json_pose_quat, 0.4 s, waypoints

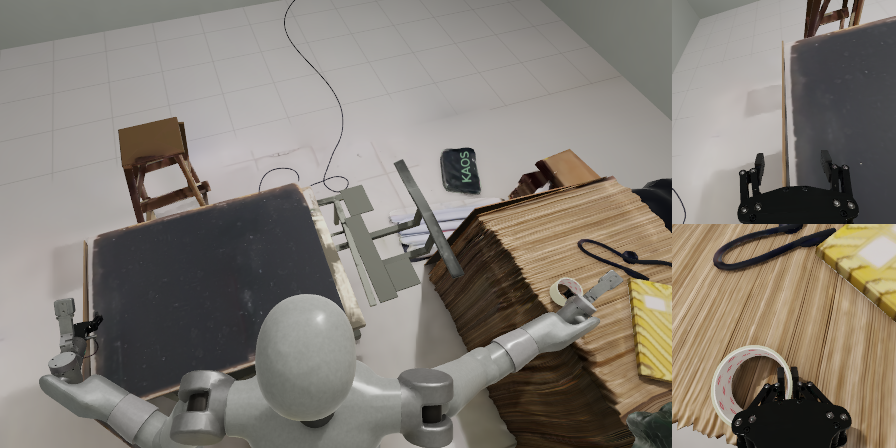R 359 -843 83, 42 -56 -71, -79 -61 1, 8. L 288 733 86, 72 38 -58, 32 -93 -20, 70. Camera -98 -23 1304, 52 -2 -86, -1 -100 2
{"right": {"position": [0.359, -0.843, 0.083], "rotation": [0.173, 0.829, -0.408, 0.340], "gripper": 0.008}, "left": {"position": [0.288, 0.733, 0.086], "rotation": [0.163, -0.882, -0.105, -0.430], "gripper": 0.070}}

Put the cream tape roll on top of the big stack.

{"right": {"position": [0.361, -0.845, 0.083], "rotation": [0.172, 0.829, -0.409, 0.341], "gripper": 0.000}, "left": {"rotation": [0.163, -0.882, -0.098, -0.431], "gripper": 0.071}}
